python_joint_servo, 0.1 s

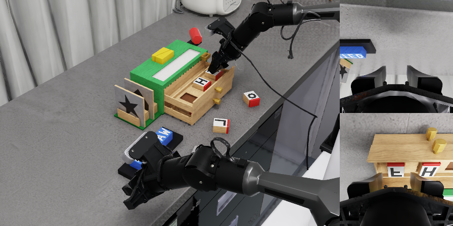R joints 21 92 -72 -9 46 21, 389 -187 105, 50 4 -86, -5 100 1, 52. L joints 9 49 -31 -6 29 8, 256 325 117, 74 6 -67, -8 100 0, 40. Camera -188 752 806, 49 -60 -63, -78 -63 0
right.servo_j([0.362, 1.604, -1.265, -0.149, 0.804, 0.363])
right.gripper.move(0.052)
left.servo_j([0.152, 0.856, -0.542, -0.111, 0.504, 0.139])
left.gripper.move(0.040)

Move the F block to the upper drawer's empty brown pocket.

right.servo_j([0.360, 1.630, -1.244, -0.157, 0.755, 0.375])
right.gripper.move(0.053)
left.gripper.move(0.041)
